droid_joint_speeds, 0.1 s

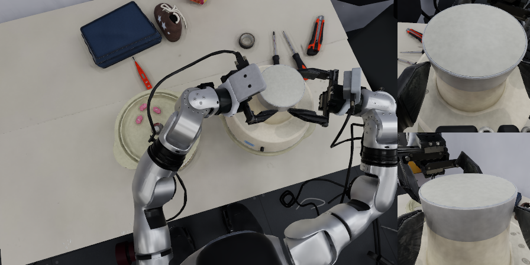R joints -29 -74 -15 18 68 25 77, 293 -231 289, 49 87 3, 87 -49 -1, 83. L joints -109 13 -33 38 -42 53 -48, 308 -168 292, 4 -91 -41, -100 -5 1, 83. Camera 138 30 831, 24 -7 -97, -30 -95 0

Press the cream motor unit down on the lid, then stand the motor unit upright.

[0.41, 0.31, -0.11, -0.19, -0.17, -0.39, -0.08, 0.14, 0.44, 0.01, -0.11, -0.37, 0.02, -0.19, 0.16, 0.14]
